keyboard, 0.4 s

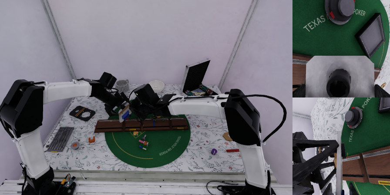R -76 508 507, -58 60 55, 63 76 -17, 24. L -133 548 554, 47 83 29, 71 -55 43, 89. Camera 655, 0 65 76, 100 0 0

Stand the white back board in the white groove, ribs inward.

R> a7 f7 w6 x2 L> x12
